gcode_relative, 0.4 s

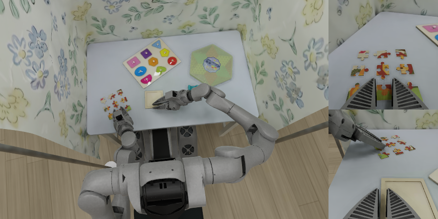R 398 13 27, 5 78 -62, 100 -6 0, 15. L 398 228 19, 73 27 -62, 34 -94 -1, 32. Camera -11 -11 1272, 29 -2 -96, -10 -99 -1

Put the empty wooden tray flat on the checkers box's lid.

T1 G91 G1 X0.6 Y0.0 Z-5.9 A0.0 B0.0 C0.0 S15.7
T2 G91 G1 X-2.0 Y0.2 Z15.1 A0.0 B-0.2 C-0.1 S74.0
